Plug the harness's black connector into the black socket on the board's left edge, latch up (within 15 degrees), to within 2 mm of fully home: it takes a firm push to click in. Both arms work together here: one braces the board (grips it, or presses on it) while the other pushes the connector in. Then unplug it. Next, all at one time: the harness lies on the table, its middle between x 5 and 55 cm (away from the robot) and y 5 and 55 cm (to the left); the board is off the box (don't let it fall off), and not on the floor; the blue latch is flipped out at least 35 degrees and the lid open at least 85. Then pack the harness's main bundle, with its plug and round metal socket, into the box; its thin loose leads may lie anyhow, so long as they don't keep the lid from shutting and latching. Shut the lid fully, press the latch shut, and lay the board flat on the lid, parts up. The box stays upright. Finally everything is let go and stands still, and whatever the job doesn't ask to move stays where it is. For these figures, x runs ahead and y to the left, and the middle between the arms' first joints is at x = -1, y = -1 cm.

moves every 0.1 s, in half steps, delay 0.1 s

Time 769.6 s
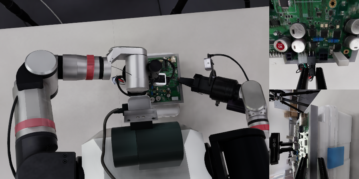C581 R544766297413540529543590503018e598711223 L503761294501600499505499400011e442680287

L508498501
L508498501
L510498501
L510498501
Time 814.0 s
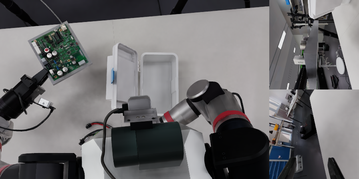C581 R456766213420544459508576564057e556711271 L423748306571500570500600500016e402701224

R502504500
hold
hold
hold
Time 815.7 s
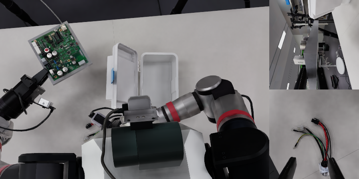C581 R478782248463593493550526582057e560710274 L423748306571500570500600500016e402701224

R566496500497482470500e510496505
R550494499496486480500e508498503
R530494499497492488500e506498503
R512498501498498496500e502500500
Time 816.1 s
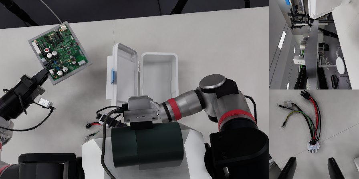C581 R489781247480597487545520587057e562709274 L423748306571500570500600500016e402701224

hold
hold
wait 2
R496510500e494502497
R488534495e485510487
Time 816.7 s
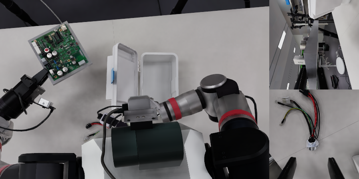C581 R489782248480597487546521587057e561710273 L423748306571500570500600500016e402701224

R483562488498498498500e474518474
R483576484e471522465
R487572485500498500500e473520467
R493548489e482512476
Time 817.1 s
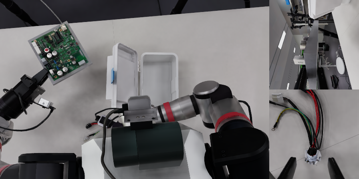C581 R486795245480597486545522587057e557713269 L423748306571500570500600500016e402701224

R498520496e491506489
R498504498
hold
hold
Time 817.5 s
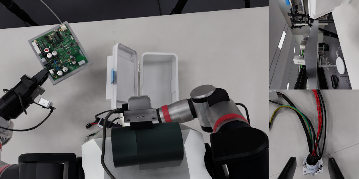C581 R485798244480597486544521587057e556714267 L423748306571500570500600500016e402701224

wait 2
R500502500502498498460
R500502500502500500460
R500500500500500500460
R502500500500500500466
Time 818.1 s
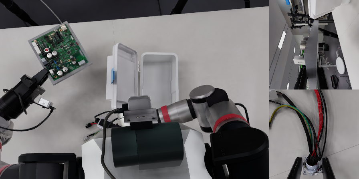C581 R485798244480597487544521587035e555714267 L423748306571500570500600500016e402701224

R500500502500500500466
R500500502500500500466
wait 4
R509456507
R519410514
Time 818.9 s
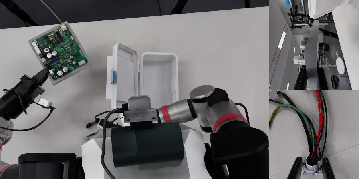C581 R487795245481597486544521587035e557713269 L423748306571500570500600500016e402701224

R509386515
R501386510
R489398505489504513490
R484414501480508522490
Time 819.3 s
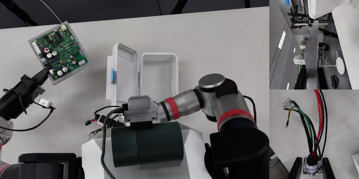C581 R488775247479597485544523587035e561709275 L423748306571500570500600500016e402701224

R480418500476510526490
R472414495476508526490
R470412495476510526490
R468412495475510528490
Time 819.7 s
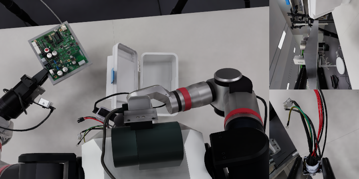C581 R482755246459586469543548577035e570706278 L423748306571500570500600500016e402701224

R468412495476508526490
R468412495476508526490
R470412495476510526490
R472414497474510526490
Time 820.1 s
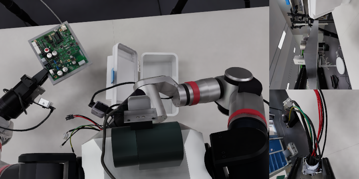C581 R476737245442570458537568564034e574705278 L423748306571500570500600500016e402701224

R470412497474510526490
R470412497476510526490
R482446496487506515490
R494484497495502506490
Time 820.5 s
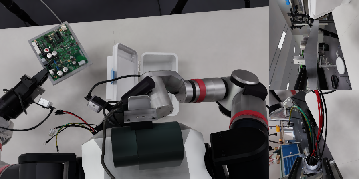C581 R471721245430553453529582550034e576705277 L423748306571500570500600500016e402701224

hold
hold
hold
hold
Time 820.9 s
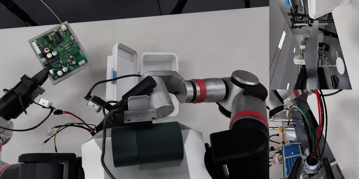C581 R471721244430553452528582550034e578704278 L423748306571500570500600500016e402701224

R511510537503508492490e509490509
R546534633515532471490e540462526
R600544746527562448490e575426541
R654514813536586441490e592398543
R603492694525554466490e558434523
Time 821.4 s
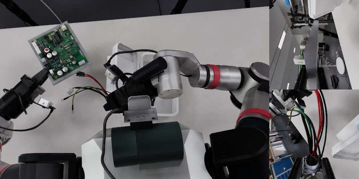C581 R485728279436575482563564544034e586696282 L423748306571500570500600500016e402701224

R612456675524554474490e551432513
R647430692527570472490e559418509
R629424667528560478490e550426505
R551464557511522491490e518470502
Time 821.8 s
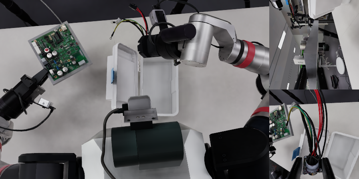C581 R514717322457587525590541515034e599680285 L423748306571500570500600500016e402701224

R511492511
hold
hold
hold
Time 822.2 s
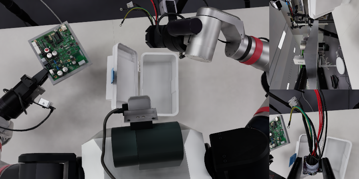C581 R516716323458587527591539514034e600678285 L423748306571500570500600500016e402701224

R503520492496504496490e496508500
R511576467485512485490e484530497
R521642428473518469490e469556491
R530678390466524459490e457576484
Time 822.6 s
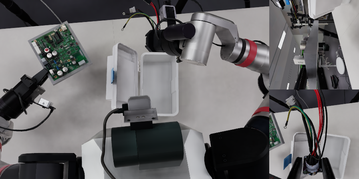C581 R518730316470593521595530503034e596684284 L423748306571500570500600500016e402701224

R535680365470524453490e448584475
R537658355478520452490e445582467
R535620363488516457490e449572465
R526580390497510466490e457554468
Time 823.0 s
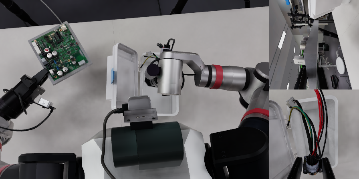C581 R526762289505600508599496483034e587698279 L423748306571500570500600500016e402701224

R514544431500504480490e472534477
R505518472501500494490e491514491
R503504494
hold
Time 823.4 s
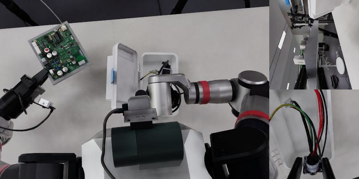C581 R527768280514599508598488482034e583704276 L423748306571500570500600500016e402701224

hold
hold
hold
R498516500e496504498
R494556499498502500490e489512491
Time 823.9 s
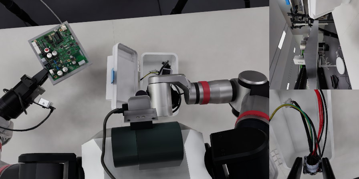C581 R527768280514599508598488482034e583704275 L423748306571500570500600500016e402701224

R492598499e482522482
R500618498e478526478
R508610497e480522478
R510574497500498498490e485516485
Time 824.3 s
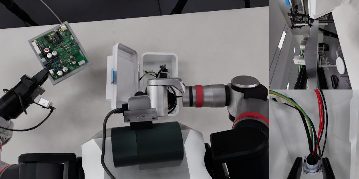C581 R527790281513599507597488481034e580708272 L423748306571500570500600500016e402701224

R504530498e493506493
R498506498
hold
hold
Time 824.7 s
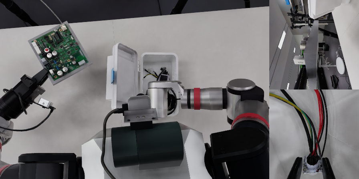C581 R528794280514599508598487482034e579709271 L423748306571500570500600500016e402701224

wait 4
R498500500500500500519
R498500500500500500519
R500500500500500500517
hold
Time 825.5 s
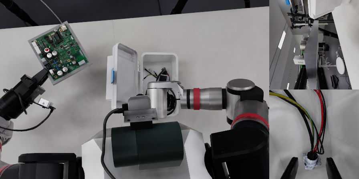C581 R527794280514599508598488482051e579709271 L423748306571500570500600500016e402701224

hold
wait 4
R500468500
R500434500
R498418504
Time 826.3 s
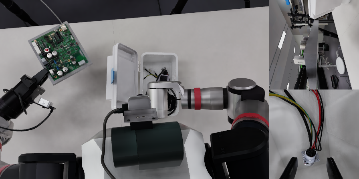C581 R527788280514599508598487482052e580708272 L423748306571500570500600500016e402701224

R498420504
R498422504
R498420502
R498452502e501474530
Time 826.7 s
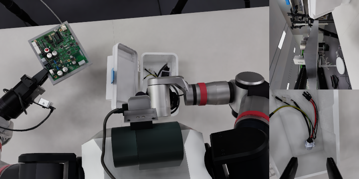C581 R528772280514599507598487482052e582704276 L423748306571500570500600500016e402701224

R498486502e498482522
hold
hold
hold
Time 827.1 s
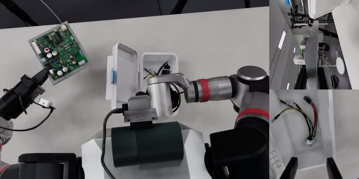C581 R527770280514599508598488482052e583701279 L423748306571500570500600500016e402701224

hold
R498498502502502500500e500500500
R491498511506502505500e500500500
R480498524509502511500e502498500
R469496535515506515500e504498502
R461492549520508520500e504496502
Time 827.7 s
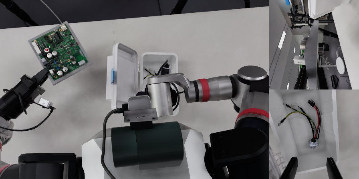C581 R524770284508599514598495479052e583701279 L423748306571500570500600500016e402701224

R450486558524508526500e506496503
R444478567525508530500e506494503
R437468577529506535500e506494503
R434456582533506537500e508494503
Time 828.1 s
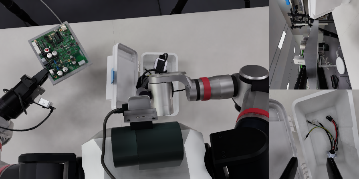C581 R512766298488594532595521475052e584700279 L423748306571500570500600500016e402701224

R430444584536504542500e508494503
R424428583538500544500e508492503
R424412581538496544500e508492505
R425398573540492546500e510490505
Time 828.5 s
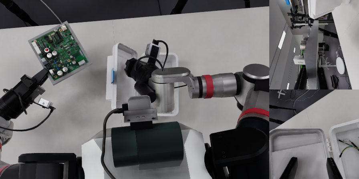C581 R496752315461574554583554485052e586699280 L423748306571500570500600500016e402701224

R428386562542486546500e512490503
R430376544542480544500e512490503
R433370528542476542500e510490503
R439370508543472540500e510490503
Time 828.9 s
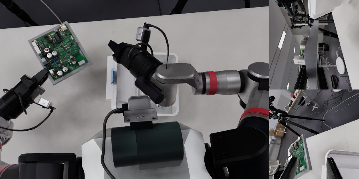C581 R481727324434538564560578515052e588697281 L423748306571500570500600500016e402701224

R445374489541466534500e510490503
R451382467542462528500e510490503
R458394452542460522500e510488503
R466416437541456514500e512488503
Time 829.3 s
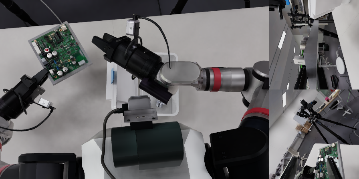C581 R471702318413504549533579552052e590695281 L423748306571500570500600500016e402701224

R475436427540456506500e512488503
R481458422540456500500e510488503
R489480421539458492500e510488503
R497506427538462483500e510490503
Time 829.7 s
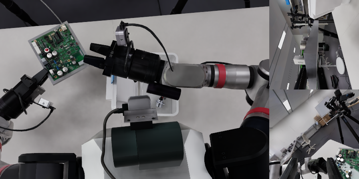C581 R466694303402494521513562577052e592692282 L423748306571500570500600500016e402701224

R504522434534462479500e510490503
R511540447532466475500e508492501
R519556464535474469500e508492501
R524562476531480467500e510490501
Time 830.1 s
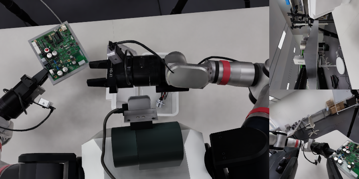C581 R468701290401510495499540591052e594690282 L423748306571500570500600500016e402701224

R531566489529482465500e508490501
R534566501527486464500e508490501
R539564514527492466500e508490501
R540558524525496468500e508492501
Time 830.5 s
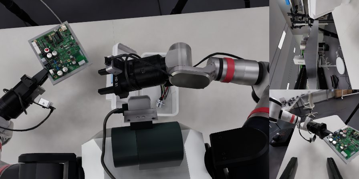C581 R476717288409540488496519598052e595688282 L423748306571500570500600500016e402701224

R540552528521498470500e506492501
R537544532519502472500e504494500
R535536533518504476500e504494500
R531526531516502479500e504494500
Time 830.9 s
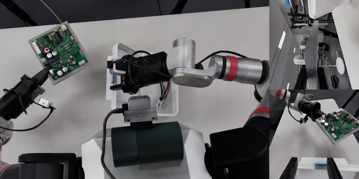C581 R484727294420560496499506600052e597687282 L423748306571500570500600500016e402701224

R526520526512502483500e502496500
R518512522509504489500e502498500
R511506515507502495500e502498500
R503500506e502498500
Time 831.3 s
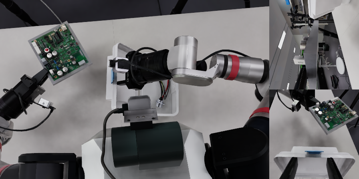C581 R488731298426567501501500600052e597686283 L423748306571500570500600500016e402701224

hold
hold
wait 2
R482514504e483508506
R447544503e452522518
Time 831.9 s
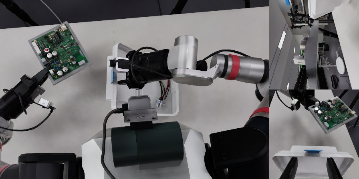C581 R487732299426567501501499600052e595687283 L423748306571500570500600500016e402701224

R440552496e442524519
R468528495e469512509
R492508499
hold
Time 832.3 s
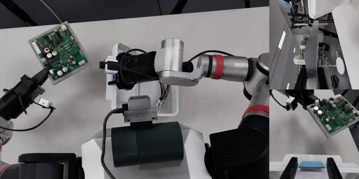C581 R480738299426567501501499600052e589690285 L423748306571500570500600500016e402701224

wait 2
R498500498500500500495
R498500498500500500495
R500500498500500500495
R500500500500500500495
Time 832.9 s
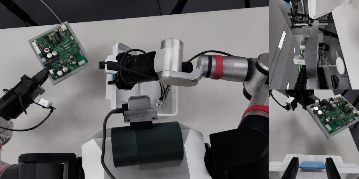C581 R480738299426567501501499600048e589690285 L423748306571500570500600500016e402701224

R500500500500500500495
R500500500500500500495
R500500500500500500509
hold
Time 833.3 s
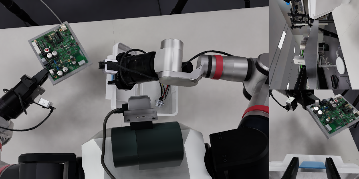C581 R480738299426567501501499600048e589690285 L423748306571500570500600500016e402701224

hold
hold
R512496499498500498500
R524492500499500494500
R530490501501500492500
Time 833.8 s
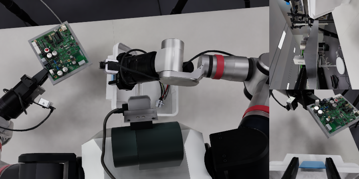C581 R481738298426567501501500600048e590689286 L423748306571500570500600500016e402701224

R528490501501500494500
R528490501499500494500
R530490501499500492500
R530490501501500492500
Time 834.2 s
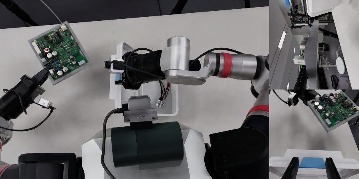C581 R487735298430571500500500600048e594685286 L423748306571500570500600500016e402701224

R522492500
R522496500501502494500
R528496501499502494500
R532498501499500492500
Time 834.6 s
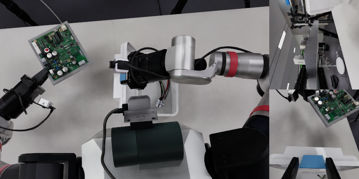C581 R492734298433574501501500600048e596682286 L423748306571500570500600500016e402701224

R532498501501500492500
R530496501501500494500
R530496501501500494500
R532498501499500492500
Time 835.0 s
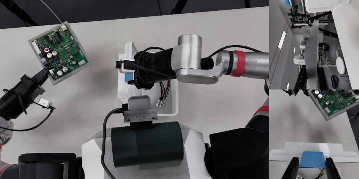C581 R498734298436577501500499600048e600678285 L423748306571500570500600500016e402701224

R526498502499500494500
R524500502501500494500
R528502503501502494500
R532504501501502492500
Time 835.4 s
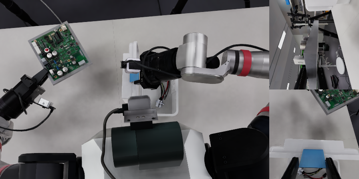C581 R503734298439580500500500600048e603676284 L423748306571500570500600500016e402701224

R532504501501500492500
R532504501499500492500
R532504501499500494500
R532504501501500494500
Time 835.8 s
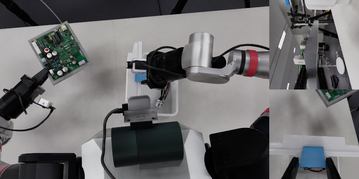C581 R510734298444583500500500600048e606673282 L423748306571500570500600500016e402701224

R524504500501502494500
R524506500501502494500
R528508501501500494500
R530512501499500492500
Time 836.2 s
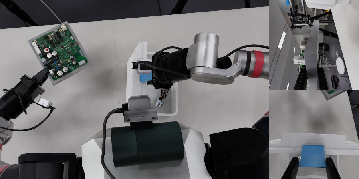C581 R514735298447585501501499600048e608671281 L423748306571500570500600500016e402701224

R530512501499500492500
R532512499499500492500
R532512499499502492500
R530512499499500492500
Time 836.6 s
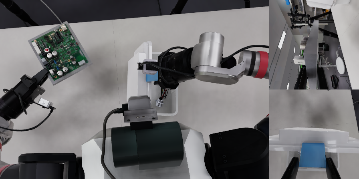C581 R520737298451587501500500600048e610669279 L423748306571500570500600500016e402701224

R526512498
R524514500501502494500
R526516500499502494500
R528518499499500492500
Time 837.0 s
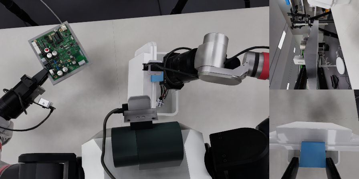C581 R526740298455589501500499600048e612667278 L423748306571500570500600500016e402701224

R528518499499500492500
R526518498501500492500
R528520499499502492500
R528518499499502494500
